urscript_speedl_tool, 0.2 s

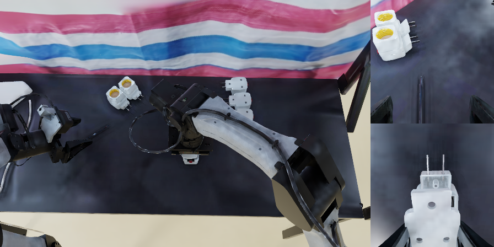R -7 803 274, -4 100 -2, 100 4 -1, 41. L -285 793 321, 73 51 45, 54 -3 -84, 68. Camera 877, -2 92 40, 100 2 0

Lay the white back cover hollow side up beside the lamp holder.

speedl(in_tool([0.002, 0.007, -0.059, 0.65, -0.01, -0.02]), a=5) # right
rq_move(160) # right
speedl(in_tool([0.075, 0.023, 0.086, -0.13, 0.27, 0.07]), a=5) # left
rq_move(77) # left
